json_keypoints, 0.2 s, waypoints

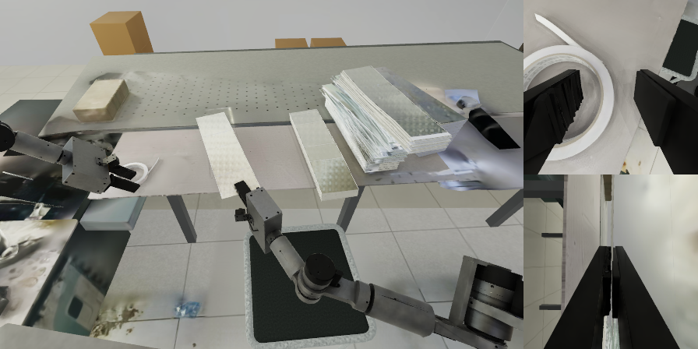R 543 127 53, 80 60 -1, 1 1 100, 1. L 555 455 25, 36 -47 -81, -80 -60 0, 47. Base. Head 8 46. Camera 126 8 549, 69 11 -72, 14 -99 -2
{"right": {"points": [447.6, 54.6, 54.5, 543.2, 127.0, 42.8, 543.4, 127.1, 64.1]}, "left": {"points": [512.2, 511.9, 121.8, 528.1, 435.3, 24.9, 581.6, 475.3, 25.1]}, "base": [0.0, 0.0, 0.000], "head": [0.138, 0.802]}

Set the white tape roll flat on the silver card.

{"right": {"points": [448.7, 53.0, 56.1, 545.2, 124.3, 45.7, 545.1, 124.5, 65.7]}, "left": {"points": [512.3, 511.8, 122.0, 528.2, 435.3, 25.0, 581.6, 475.3, 25.2]}, "base": [0.0, 0.0, 0.001]}
